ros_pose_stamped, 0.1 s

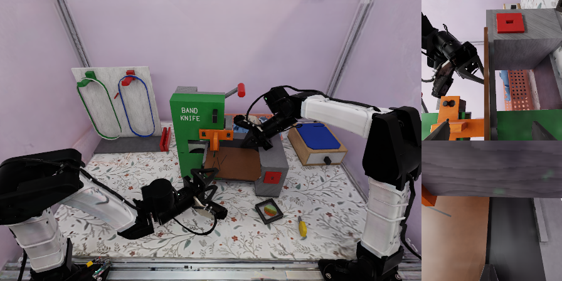R 363 -107 176, 3 73 -69, 100 -1 2, 0. L 220 1 158, 62 -78 -3, 0 4 -100, 80. Camera -174 6 647, 77 1 -64, 0 -100 -1
right_pose: {position: {x: 0.3629, y: -0.1067, z: 0.1756}, orientation: {x: -0.651, y: -0.648, z: -0.289, w: 0.271}}
right_gripper: {position: 0.0000}
left_pose: {position: {x: 0.2202, y: 0.0006, z: 0.1583}, orientation: {x: -0.229, y: 0.680, z: -0.655, w: 0.237}}
left_gripper: {position: 0.0796}

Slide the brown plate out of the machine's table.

right_pose: {position: {x: 0.3819, y: -0.1041, z: 0.2109}, orientation: {x: -0.628, y: -0.654, z: -0.339, w: 0.252}}
left_gripper: {position: 0.0798}
